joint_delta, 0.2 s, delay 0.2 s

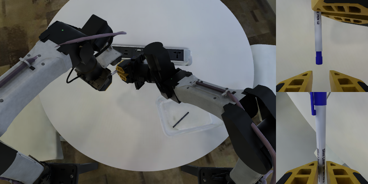R joints 38 114 64 17 -28 103, 358 71 99, 29 83 -47, -61 -22 -76, 8. L joints -30 103 90 -74 5 5, 295 125 139, 1 -9 -100, -58 -81 7, 20. Camera 71 -8 725, 31 2 -95, 3 -100 -1

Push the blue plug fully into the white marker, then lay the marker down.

R500500500500500500492 L500500500500500502480
